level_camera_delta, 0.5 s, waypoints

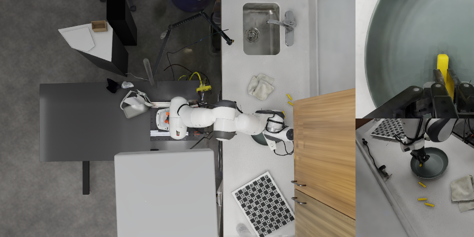R 679 1984 -51, 0 100 0, -42 0 91, 11. Camera 2010, 1 100 2, 100 -1 0

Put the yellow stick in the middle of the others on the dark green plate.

R498494500500499500515
